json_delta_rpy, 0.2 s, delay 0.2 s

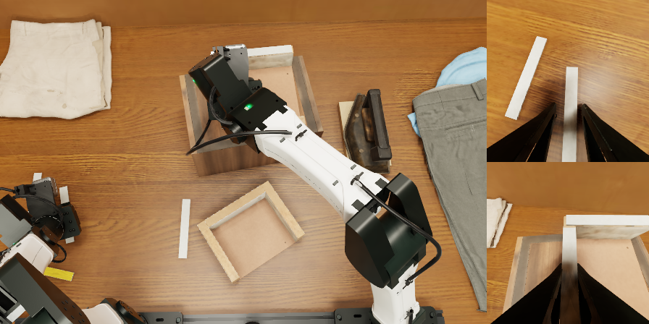R 451 40 185, 69 5 -72, 8 -100 1, 18. L 246 426 14, 54 13 -83, 26 -97 1, 38. Camera 27 23 907, 35 0 -94, -2 -100 -1

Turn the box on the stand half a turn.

{"right": {"position": {"x": -1.6, "y": 1.3, "z": 3.2}, "rotation": {"roll": 0.3, "pitch": 0.0, "yaw": 0.1}, "grip": 0.53}, "left": {"position": {"x": -0.4, "y": 0.0, "z": 0.0}, "rotation": {"roll": 0.4, "pitch": 0.1, "yaw": -0.1}, "grip": 0.09}}
